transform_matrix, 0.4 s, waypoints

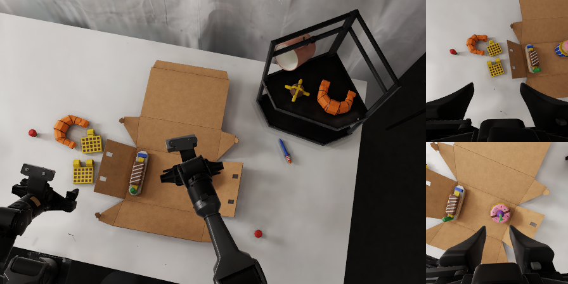R 344 -56 145, 18 11 -98, 43 -90 -2, 48. L 222 282 162, 50 -3 -87, -7 -100 0, 97. Camera 122 -165 1272, 27 6 -96, 21 -98 0
right matrix: 0.883 0.432 0.181 0.344 0.419 -0.902 0.108 -0.056 0.210 -0.019 -0.978 0.145; gripper: 0.048
left matrix: 0.866 -0.072 0.496 0.222 -0.064 -0.997 -0.033 0.282 0.497 -0.004 -0.868 0.162; gripper: 0.097

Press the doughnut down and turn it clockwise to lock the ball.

right matrix: 0.904 0.394 0.165 0.360 0.387 -0.919 0.074 -0.061 0.180 -0.003 -0.984 0.132; gripper: 0.030
left matrix: 0.866 -0.073 0.496 0.222 -0.065 -0.997 -0.033 0.282 0.497 -0.004 -0.868 0.162
